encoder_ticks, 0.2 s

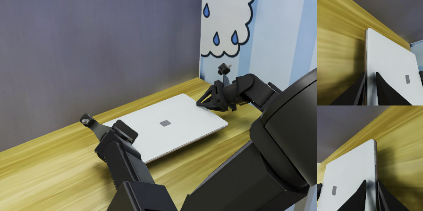R joints -25 -2 -10 -71 -36 2 54, 589 -155 61, 72 46 -52, -1 -74 -67, 18. L joints 30 -19 -26 71 71 12 -37, 588 144 59, 68 -52 -52, -4 -74 68, 18. Camera -212 620 736, 68 -52 -52, -61 -80 0
1758,2022,1932,1236,1640,2068,2667,18,2384,1835,1747,2860,2855,2181,1629,18

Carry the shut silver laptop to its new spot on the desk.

1780,1995,1995,1180,1628,2018,2644,5,2382,1814,1757,2883,2874,2143,1620,4
